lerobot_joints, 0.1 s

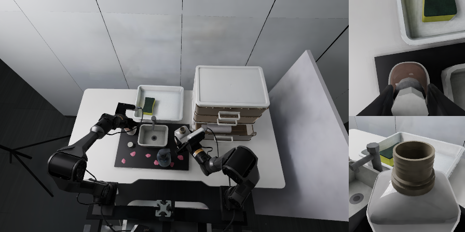R joints 51 103 -18 19 -61 -4, 277 -60 130, 78 53 -33, 56 -83 0, 67. L joints -12 89 -49 4 30 -8, 341 234 128, 42 -6 -91, -15 -99 0, 35. Camera -86 -45 1047, 46 3 -89, 4 -100 -1
{"right_j1.pos": 51.5, "right_j2.pos": 103.4, "right_j3.pos": -17.5, "right_j4.pos": 19.2, "right_j5.pos": -60.8, "right_j6.pos": -4.5, "right_grip.pos": 67, "left_j1.pos": -12.2, "left_j2.pos": 89.1, "left_j3.pos": -49.1, "left_j4.pos": 3.9, "left_j5.pos": 29.9, "left_j6.pos": -7.7, "left_grip.pos": 35}

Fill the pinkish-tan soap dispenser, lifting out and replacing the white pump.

{"right_j1.pos": 51.5, "right_j2.pos": 103.4, "right_j3.pos": -17.5, "right_j4.pos": 19.2, "right_j5.pos": -60.8, "right_j6.pos": -4.5, "right_grip.pos": 59, "left_j1.pos": -12.1, "left_j2.pos": 89.1, "left_j3.pos": -49.1, "left_j4.pos": 3.9, "left_j5.pos": 29.9, "left_j6.pos": -7.7, "left_grip.pos": 20}
